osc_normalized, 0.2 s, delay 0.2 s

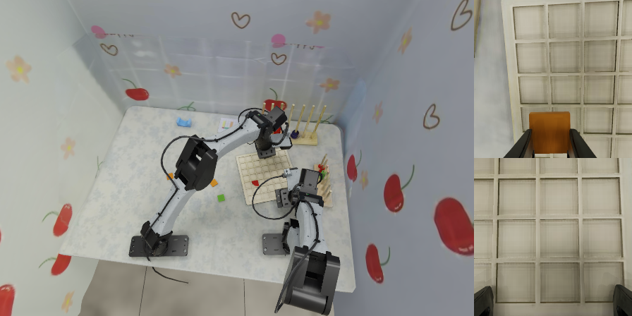R 187 -241 19, 49 10 -87, 19 -98 -1, 80. L 344 -166 63, 13 -21 -97, -98 -16 -9, 24. Camera -168 -46 914, 50 0 -87, -1 -100 -1

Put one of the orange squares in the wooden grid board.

[0.000, 0.000, 0.000, -0.003, -0.007, 0.000, -0.63, 0.004, -0.018, -0.029, 0.000, 0.000, 0.000, 0.63]
